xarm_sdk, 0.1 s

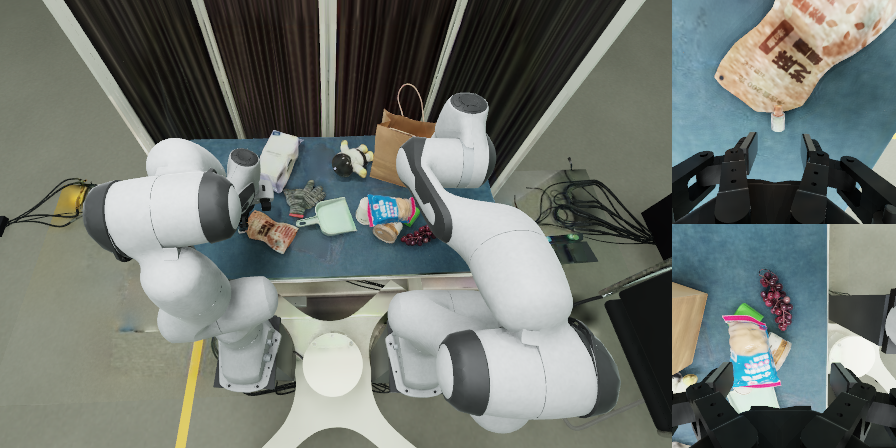R 336 -247 319, 1 0 -100, -100 -1 -1, 85. L 353 312 85, -6 23 -97, -97 -25 0, 40. Camera -196 -7 1159, 46 1 -89, 3 -100 1
right.set_servo_cartesian([335.6, -247.3, 319.2, -179.3, -0.2, -89.2])
right.set_gripper_position(849)
left.set_servo_cartesian([353.0, 312.4, 85.2, 179.7, 13.9, -75.8])
left.set_gripper_position(403)

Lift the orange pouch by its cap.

left.set_servo_cartesian([354.9, 311.5, 80.4, 179.7, 13.9, -75.7])
